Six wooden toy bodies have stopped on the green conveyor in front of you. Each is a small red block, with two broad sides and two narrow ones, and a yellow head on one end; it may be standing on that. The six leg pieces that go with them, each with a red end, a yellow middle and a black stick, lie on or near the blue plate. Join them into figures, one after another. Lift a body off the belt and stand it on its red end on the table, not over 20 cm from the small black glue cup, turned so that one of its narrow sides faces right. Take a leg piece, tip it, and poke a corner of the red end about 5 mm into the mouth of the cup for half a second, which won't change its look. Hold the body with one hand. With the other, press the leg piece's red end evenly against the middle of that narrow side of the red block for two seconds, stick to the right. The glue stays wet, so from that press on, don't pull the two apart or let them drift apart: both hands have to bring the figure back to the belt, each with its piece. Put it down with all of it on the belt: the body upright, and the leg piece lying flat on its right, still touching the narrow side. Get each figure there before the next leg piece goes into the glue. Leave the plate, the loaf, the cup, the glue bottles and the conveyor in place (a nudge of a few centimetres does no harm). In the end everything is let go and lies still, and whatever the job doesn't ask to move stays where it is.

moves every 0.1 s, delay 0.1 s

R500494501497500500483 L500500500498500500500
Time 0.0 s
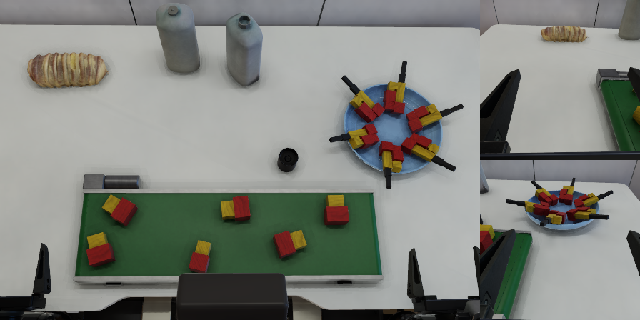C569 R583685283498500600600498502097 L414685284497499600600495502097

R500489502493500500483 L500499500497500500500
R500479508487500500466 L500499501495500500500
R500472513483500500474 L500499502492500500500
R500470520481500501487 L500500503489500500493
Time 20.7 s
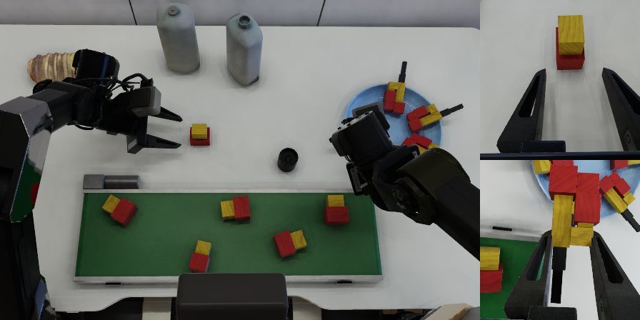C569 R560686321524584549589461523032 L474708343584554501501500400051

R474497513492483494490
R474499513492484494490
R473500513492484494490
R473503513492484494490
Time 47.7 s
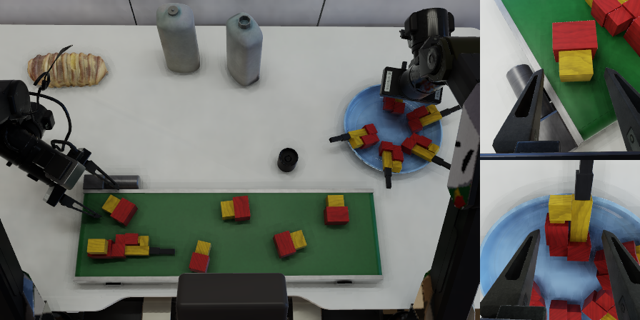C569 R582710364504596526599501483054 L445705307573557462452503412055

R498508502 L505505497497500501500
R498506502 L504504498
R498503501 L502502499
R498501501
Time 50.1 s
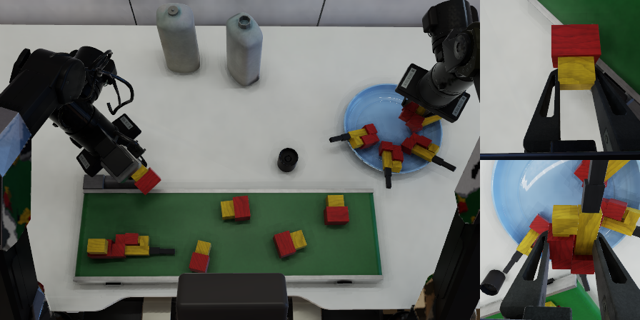C569 R581690344503599514583505444035 L460696320540590481425519436028

R500493471497514503490 L517500517516510509490
R499495472497514504490 L518501517515509509490
R500498472497514504490 L518503516515509509490
R500501473497514503490 L518504517515510509490
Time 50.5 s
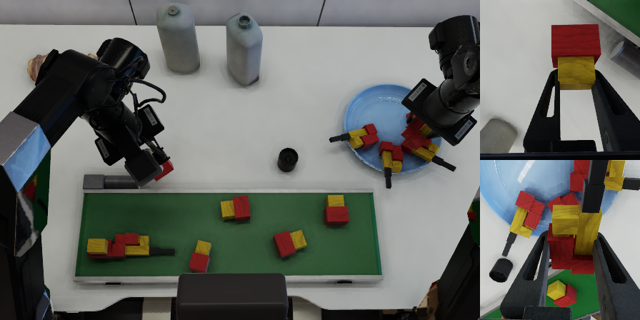C569 R581688335501600509571506430035 L465695327528596495417521449028

R500505472497514503490 L518504516515510509490
R500507472497514503490 L518504517515510509490
R501510472497515503490 L517506516515510509490
R501512472497515504490 L518507516515509508490
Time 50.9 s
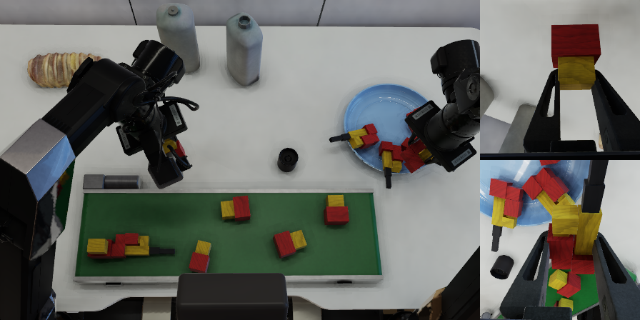C569 R580691323498600505552505415035 L472696335514598517407519467028

R501515472497515504490 L518507516515509509490
R501517472497515503490 L517508515515510510490
R501521471497515503490 L517510515514510509490
R501521473497514503490 L515510514513509508490
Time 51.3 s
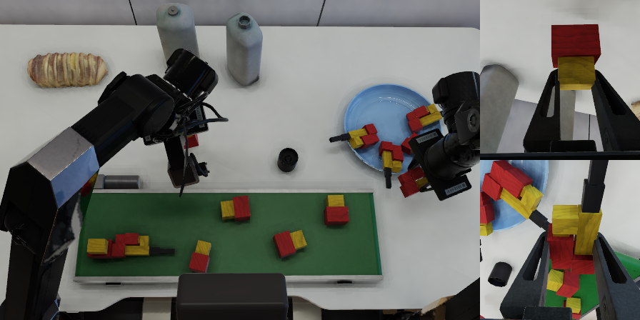C569 R580698313494600502533504406035 L479698342506593537402513483028

R501514481498509502490 L510508509508505506490
R501512486499507502490 L508507506507504505490
R501513488499507502490 L508506508508504505490
R501514486498507502490 L507506507507504504490
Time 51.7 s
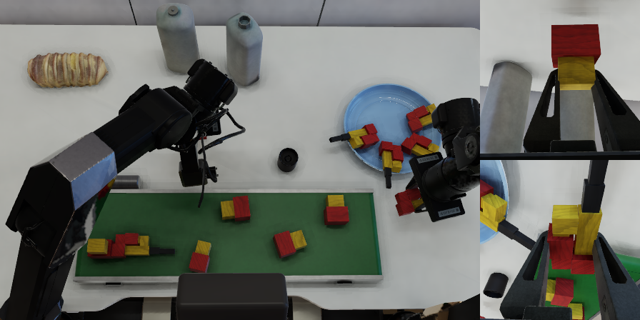C569 R580704306491600500522502402035 L482700346502588548401507491028

R501511489499506501490 L506505505505503504490
R501508492499505501490 L504504504504502504490
R501507494500504501490 L504504504504503503490
R501507495500503501490 L504504504503502502490
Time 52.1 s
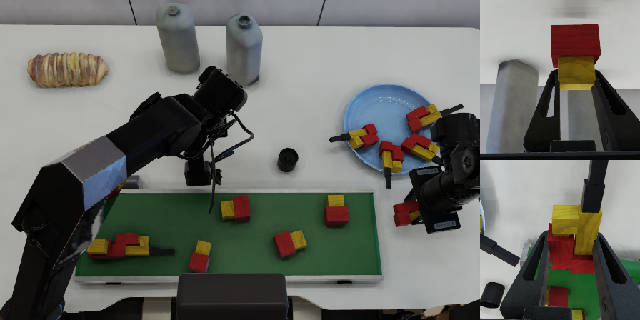C569 R580707303490599499516501401035 L485702347501585553400503496028

R501507495500503501490 L502504504503501502490
R501506496500503501490 L503503504504502502490
R501506496500503501490 L503504504503502503490
R501504497 L502503502502501502490
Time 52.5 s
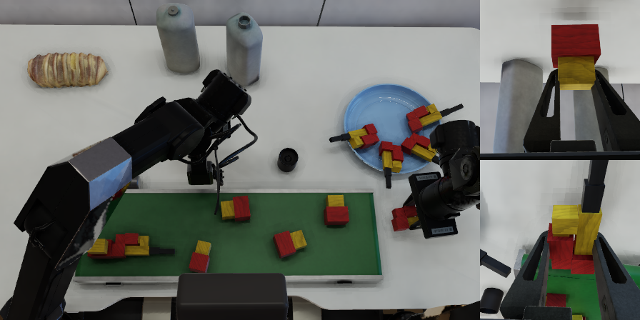C569 R580710301489599499513500401035 L486703349500583556400501498028

R501502498 L501502501
R500500500
hold
hold
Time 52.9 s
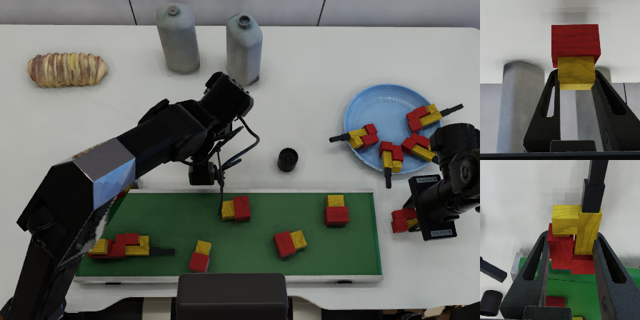C569 R580711301489599499512500401035 L486703349500582557400501499028

hold
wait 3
R500505499 L500505501
R500510499 L500509501
R500513498 L499512500
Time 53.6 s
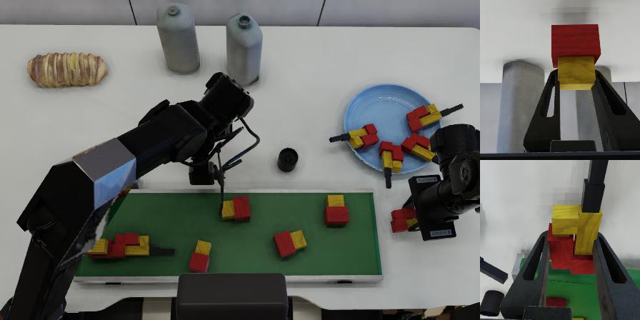C569 R580711301488599500512501401035 L486704349500582558400501499028

R501513499 L499513500
R500510499 L499510500
R500507499 L499508500
R500504500499500499518 L499504500500500500520
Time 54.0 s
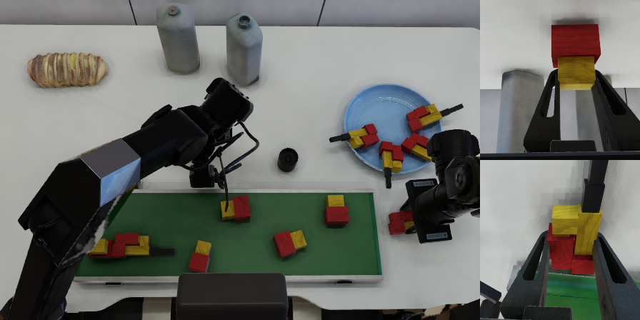C569 R580716301488599500512501401035 L486708349500582558400501499028

R500502500499500499518 L499503500500500501520
R500501500499499500515 L499501500500500500516
hold
hold
